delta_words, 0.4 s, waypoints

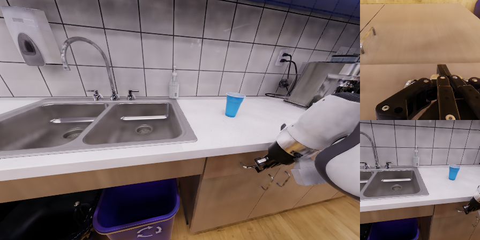R 343 373 321, -6 96 29, -98 0 -19, 0. Camera 441, 2 46 89, 100 -5 0

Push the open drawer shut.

R left 3 down 9 away 17 tipaway 2
